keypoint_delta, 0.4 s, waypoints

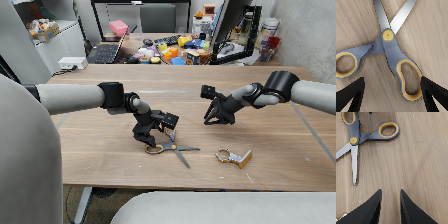R 142 450 396, -58 81 9, 18 2 98, 23. L -37 491 347, 34 93 -12, -38 2 -92, 70. Base. Camera 535, 0 72 70, 100 0 0

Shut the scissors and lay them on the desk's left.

R535490493500501495502501504 L514499512475503493495504502 B500500500
